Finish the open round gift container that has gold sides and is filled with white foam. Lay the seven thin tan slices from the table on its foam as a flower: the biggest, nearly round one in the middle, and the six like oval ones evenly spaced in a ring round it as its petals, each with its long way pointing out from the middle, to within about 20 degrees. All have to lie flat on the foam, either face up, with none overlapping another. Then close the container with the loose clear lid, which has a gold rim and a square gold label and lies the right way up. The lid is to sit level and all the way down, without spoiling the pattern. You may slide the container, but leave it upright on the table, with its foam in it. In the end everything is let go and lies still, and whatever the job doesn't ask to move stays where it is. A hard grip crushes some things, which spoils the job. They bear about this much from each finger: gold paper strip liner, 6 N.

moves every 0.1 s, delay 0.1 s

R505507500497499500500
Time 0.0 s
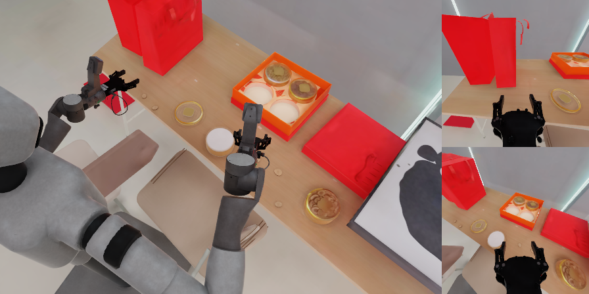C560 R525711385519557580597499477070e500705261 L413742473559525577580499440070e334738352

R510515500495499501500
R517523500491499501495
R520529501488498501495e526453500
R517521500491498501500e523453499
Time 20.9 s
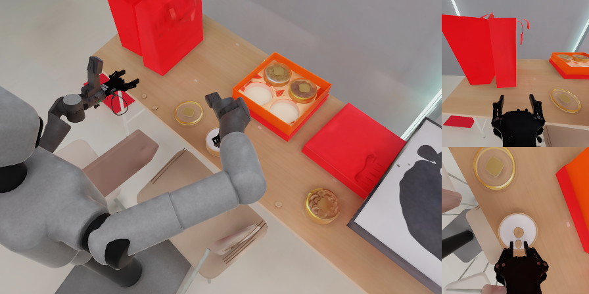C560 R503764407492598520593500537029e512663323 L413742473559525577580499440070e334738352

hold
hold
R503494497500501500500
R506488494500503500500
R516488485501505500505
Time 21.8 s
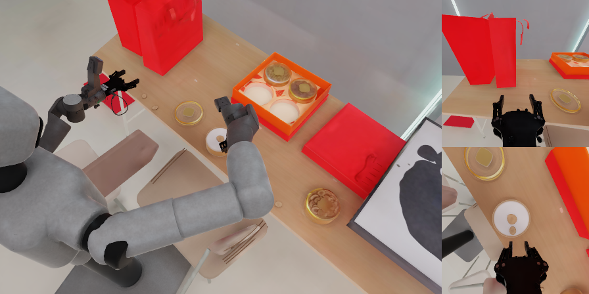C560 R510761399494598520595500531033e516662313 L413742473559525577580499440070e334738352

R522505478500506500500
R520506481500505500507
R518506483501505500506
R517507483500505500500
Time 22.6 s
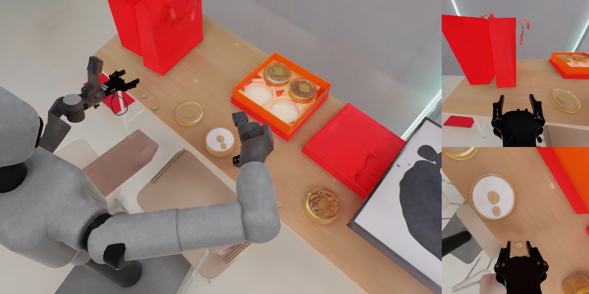C560 R522766386496598521598499520043e519663302 L413742473559525577580499440070e334738352

R505506494
R505505494
R504504496500502500500
R504505497
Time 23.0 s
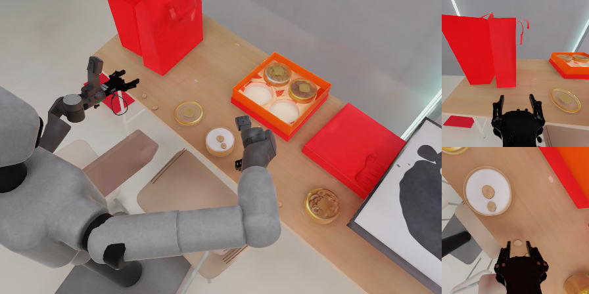C560 R524768384496598521598500517043e519664301 L413742473559525577580499440070e334738352

R503506497500502500500
R502505498
R501503499
hold
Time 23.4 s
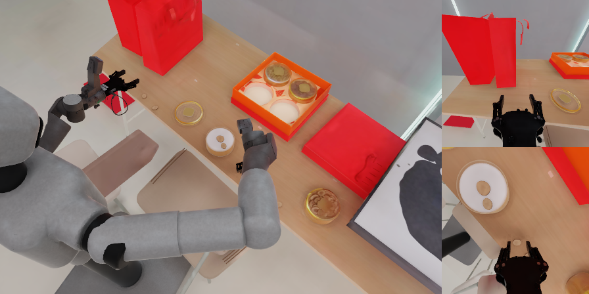C560 R525770383497598521599500516043e519665300 L413742473559525577580499440070e334738352

hold
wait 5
R498504499500501500500
R497508497
R497510497499500500496
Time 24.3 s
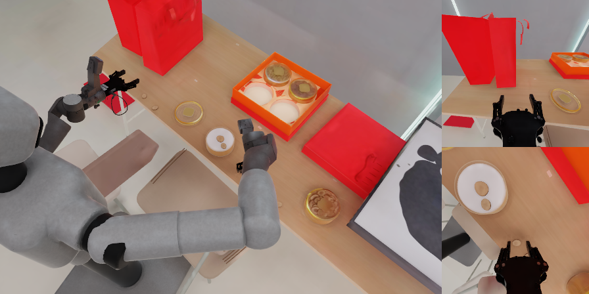C560 R525771383497598522599499514043e519665300 L413742473559525577580499440070e334738352

R498509498
R500507500500500500495
R500505499
R500504499500500500495
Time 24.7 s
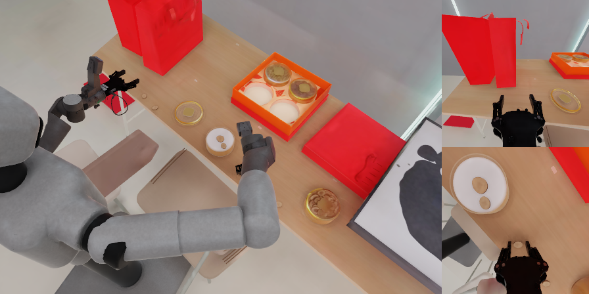C560 R524774383497598521599500514039e519667301 L413742473559525577580499440070e334738352

R500503499
R500503499499500500492
R500503499499500500493
R499503499499500500487
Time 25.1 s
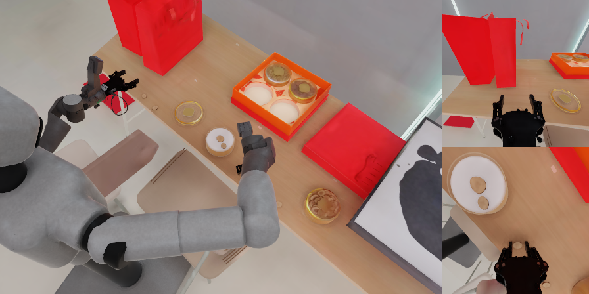C560 R525775383497598522599500514032e519667301 L413742473559525577580499440070e334738352

R498503498499500500489
R497502498499500501493
R498502498500500501495
R498502498500500500495
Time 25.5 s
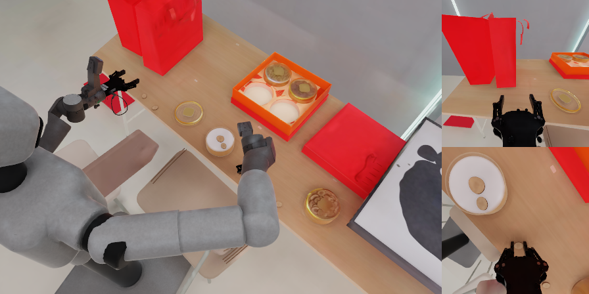C560 R525775383497598522599499514025e519667302 L413742473559525577580499440070e334738352

R498502498499500500495
R497494499499501500505
R497486500499503501500
R493474515501505500500
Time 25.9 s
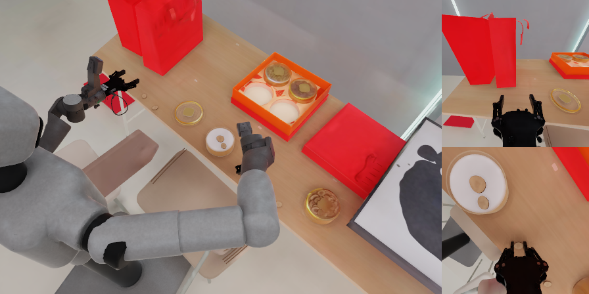C560 R524774382497598520599500513025e519667302 L413742473559525577580499440070e334738352

R490464530502507499500
R484470537502506500500
R484479538502505500500
R486485535501505499500
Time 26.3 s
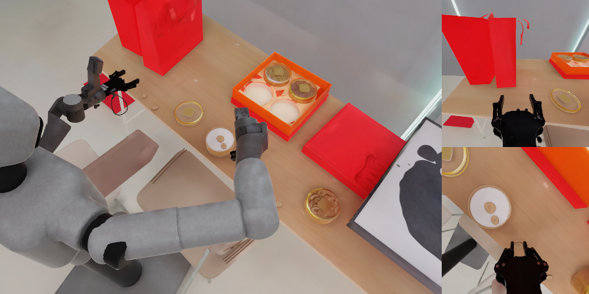C560 R519764392499598521600501503025e518665306 L413742473559525577580499440070e334738352

R490490524500504499500
R489494524500504500500
R490497525500505500500
R488497526501504500500
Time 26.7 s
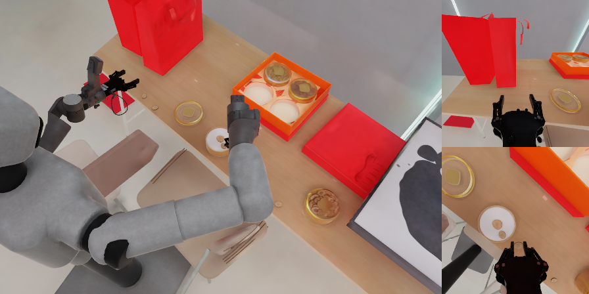C560 R514761402500598521600500496025e515666315 L413742473559525577580499440070e334738352

R491497521500503499500
R496498512e494492514
R497500510500502500500e494491513
R500500510501503499500
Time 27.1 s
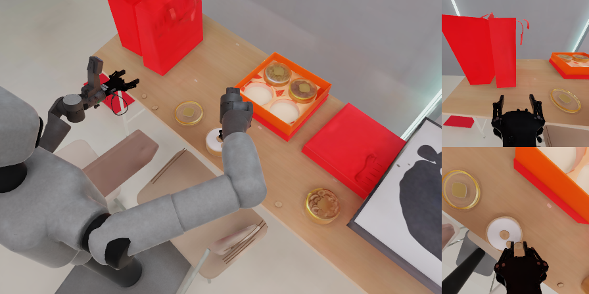C560 R510761409501598520600501492025e513666322 L413742473559525577580499440070e334738352

R499499512501503499500
R498500509
R498501508500502499500
R499501507
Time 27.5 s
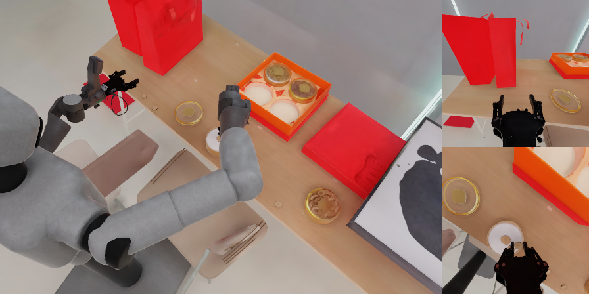C560 R509762412502598521599500489025e511665326 L413742473559525577580499440070e334738352

R498502506501502500500e495494508
R500504505501503500500e496494507
R503501503
R503497503
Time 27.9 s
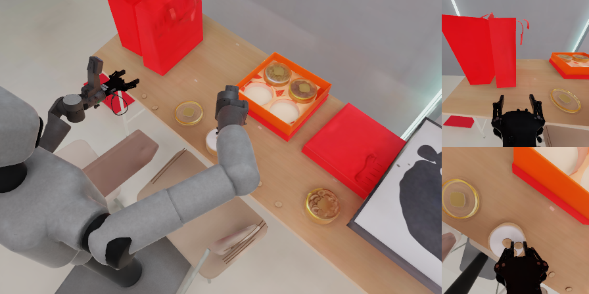C560 R508764414502598521599500486025e509665328 L413742473559525577580499440070e334738352

R502497502
R502497502
R502497502
R502497502
R502498501
hold
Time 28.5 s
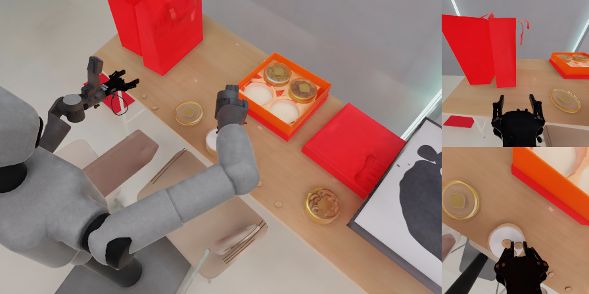C560 R508763414503598521599500486025e509664328 L413742473559525577580499440070e334738352

hold
hold
R501501500
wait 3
R500502500
hold
R499502499500500500514
R499501500500500500509
R499500500500500500506e498496502
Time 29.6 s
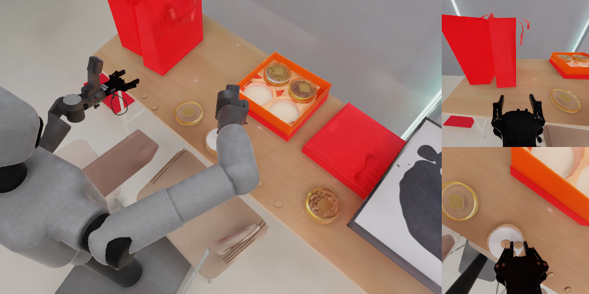C560 R509763414503598521599500486030e509664328 L413742473559525577580499440070e334738352

R500500500e498496502
hold
hold
R502494497500503500500
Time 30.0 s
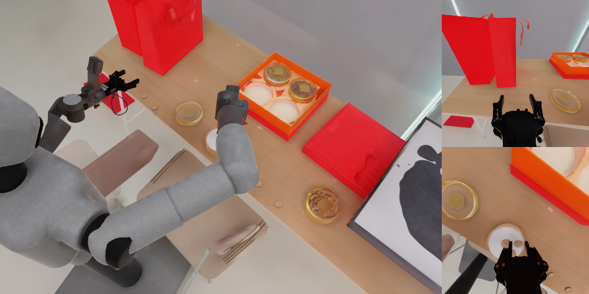C560 R508764414503598521599500486034e509663328 L413742473559525577580499440070e334738352

R505489493500506500500
R512488483500511500500
R518490474500515500500
R521495469500516501500
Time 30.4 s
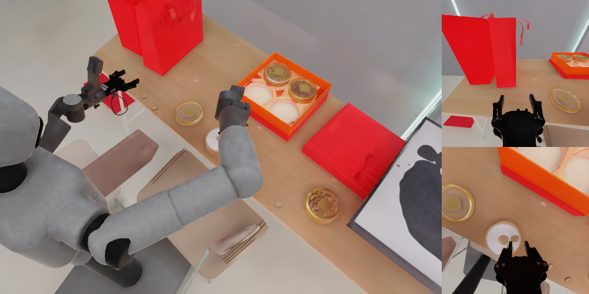C560 R511760410506598520597499474034e511662324 L413742473559525577580499440070e334738352

R521498469500516501500
R517500475500512500500
R517501475500512500500e509510474
R518503471500514500500e509513470
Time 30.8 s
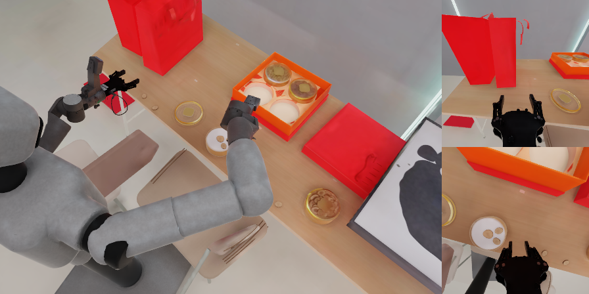C560 R519759399510598519590499456034e515661314 L413742473559525577580499440070e334738352

R514506474500513501500
R513508474500512501500
R516508472500514501500
R515508474499512501500e504512477
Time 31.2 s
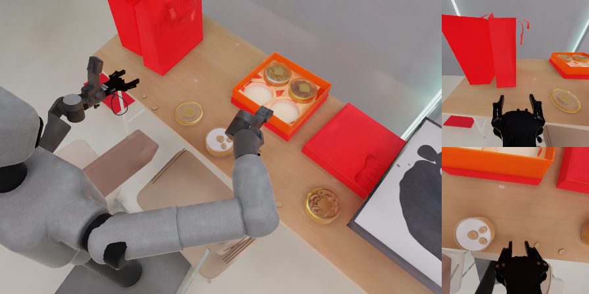C560 R526760389514598518580500440034e518665305 L413742473559525577580499440070e334738352

R513510476499512501504e503515480
R511512478500512501500
R510512478500511501500
R506508485500507501500
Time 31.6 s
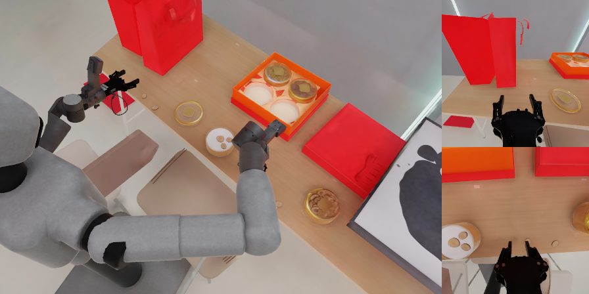C560 R532764380516598515568500427037e519669297 L413742473559525577580499440070e334738352

R504508488499506501500
R504509490499507501500e500511494
R504510490499506500500e499513493
R503509491500506500500
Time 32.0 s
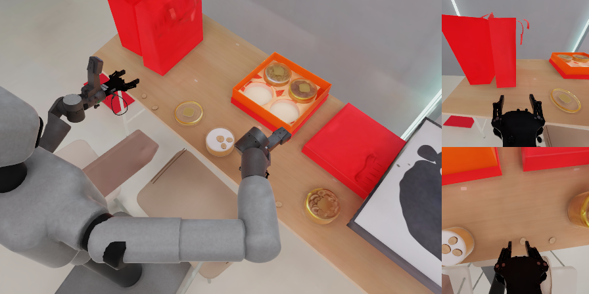C560 R535766377517598513562500421037e519671294 L413742473559525577580499440070e334738352

R502508492500505501500
R501506494500503501500
R501507496500503501500
R501508497499504500500
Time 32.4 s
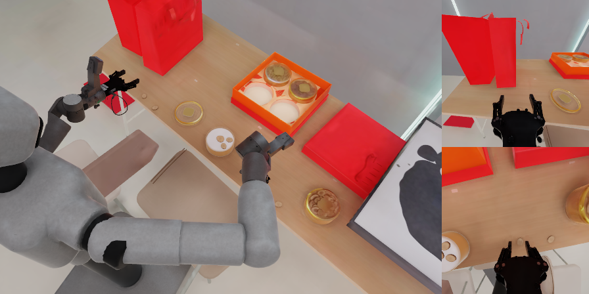C560 R536768374518598513557500418037e519673293 L413742473559525577580499440070e334738352

R500508497499504500500e499512499
R498505498e499511497
R498504497
R500503497
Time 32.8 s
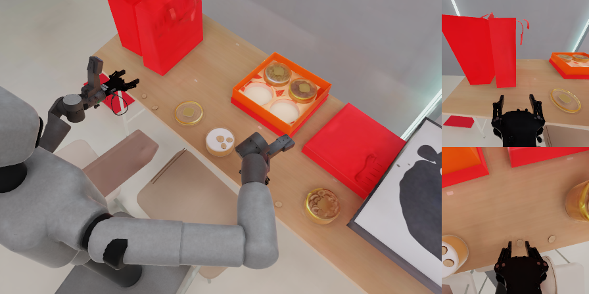C560 R536770374518598512554500416037e519675293 L413742473559525577580499440070e334738352

R500502498
R500502499
R499502499
hold
hold
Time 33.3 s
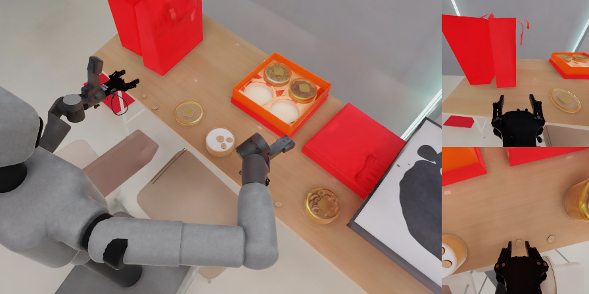C560 R536770374518598511554500416037e519676292 L413742473559525577580499440070e334738352

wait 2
R499504498500501500500
R499509495
R499510495500501501496
R500509496
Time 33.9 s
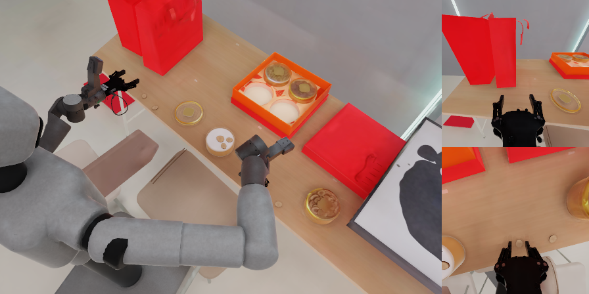C560 R536772373518598511553500415037e519676292 L413742473559525577580499440070e334738352

R502506498500501500495e498510498
R501504499e498511497
R500504500500500500495
R501504499
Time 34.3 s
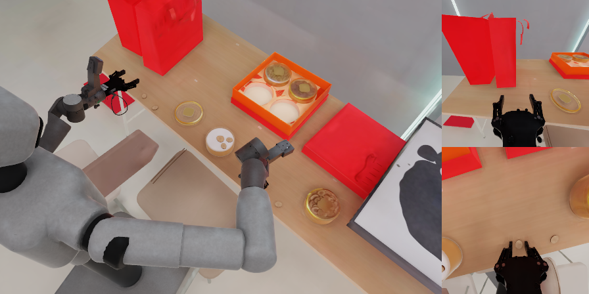C560 R536774373518598511553501415032e518679292 L413742473559525577580499440070e334738352

R501503499500500500492
R500504499500500500494
R499504499499500500487
R499503499499500500489e499506499
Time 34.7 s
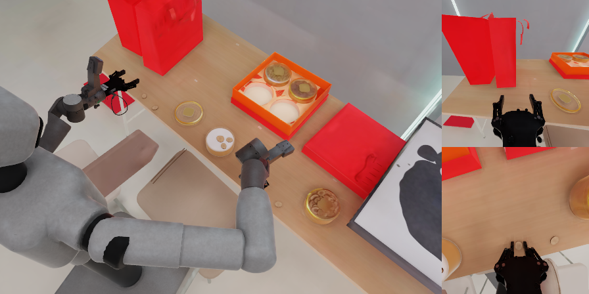C560 R536775373518598512553500415023e518680291 L413742473559525577580499440070e334738352

R498503498500500500493e499505498
R498503498500500501495
R498502498499500501495
R498502498499500501495
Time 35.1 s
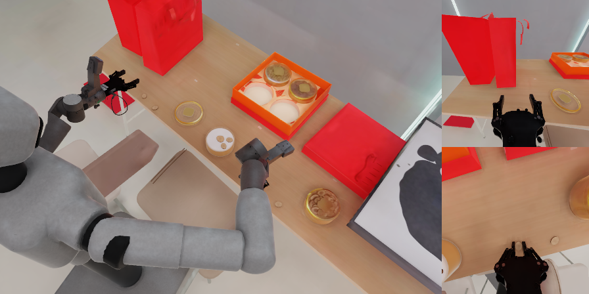C560 R536775373518598512552500415019e518681291 L413742473559525577580499440070e334738352

R497495500499498500505
R496488502499497500500
R491478516500495500500
R486471529501494500500
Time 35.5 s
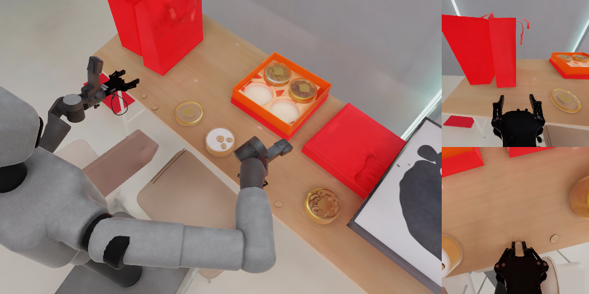C560 R535773373518598510555499416019e518680292 L413742473559525577580499440070e334738352

R481475536502493500500e498506520
R482482536502494500500e496509522
R482488532500495500500
R488493520500497500500
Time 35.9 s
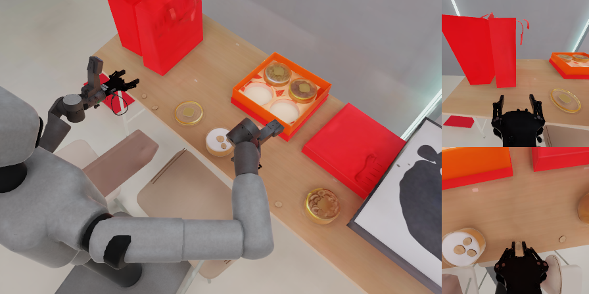C560 R528765385517598513561500421019e517682299 L413742473559525577580499440070e334738352

R488492523501497500500
R487492528500496500500
R481490535501494500500
R489493523501497500500
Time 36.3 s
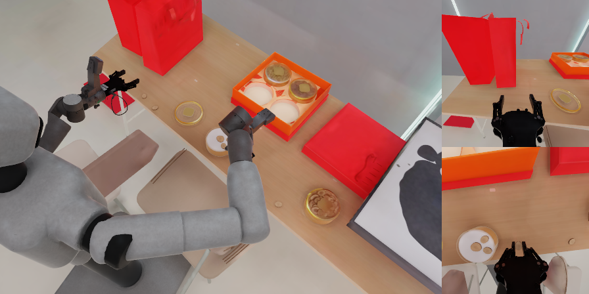C560 R522763395515598513566500425019e515683308 L413742473559525577580499440070e334738352

R489495522500497499500
R487495527500496499500
R481494535501494500500e487508529
R490495522501497500500e490507518
